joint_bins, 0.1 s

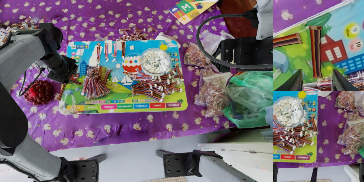R joints -13 78 99 -84 -7 -12, 278 -275 301, 46 2 -89, 1 -100 -1, 98. L joints 2 113 83 -59 1 -63, 367 239 38, 0 -2 -100, 91 -42 1, 37. Camera 91 -6 612, 33 -5 -94, -6 -100 3

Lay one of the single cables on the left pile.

128 128 128 128 128 128 255 128 129 126 131 128 128 97
